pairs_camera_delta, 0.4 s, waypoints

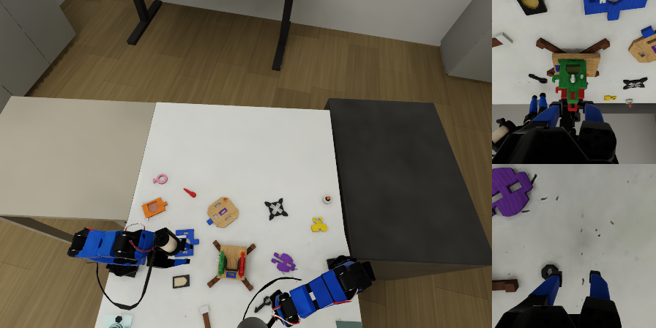R 93 380 680, -1 47 88, 61 70 -37, 34. L -151 224 650, 72 38 58, 7 -88 48, 27. Camera 824, 2 -47 -88

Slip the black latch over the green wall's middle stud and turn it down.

R: position x=-29 y=-4 z=+33 rotation rx=-0.3 ry=-0.2 rz=+0.3 grip=+1 | L: position x=+0 y=+0 z=+0 grip=+1
